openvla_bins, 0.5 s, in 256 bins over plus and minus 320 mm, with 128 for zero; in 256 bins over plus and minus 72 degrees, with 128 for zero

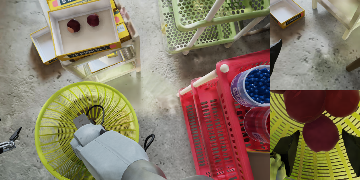R -140 213 825, -5 24 97, 82 -55 17, 50. L -489 132 758, 29 -68 68, 95 29 -12, 92. Camera 1160, -3 -14 -99

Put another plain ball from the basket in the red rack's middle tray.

128 128 128 128 128 129 124 128 128 128 128 128 128 255
